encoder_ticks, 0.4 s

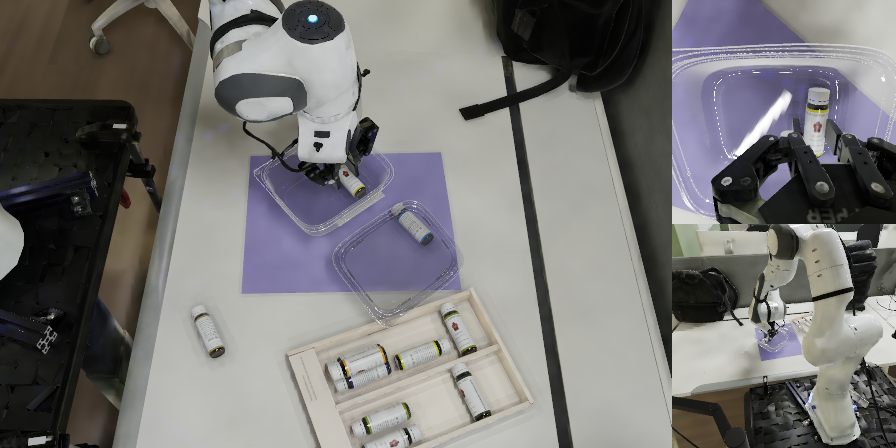R joints 15 33 3 -130 11 171 59, 524 169 32, 11 8 -99, 78 60 14, 32. Camera 525 -445 878, -1 53 -85, 100 2 0
2223,2423,2086,564,2174,3996,2718,32

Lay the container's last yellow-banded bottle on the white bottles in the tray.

2221,2449,2088,585,2174,4001,2716,32
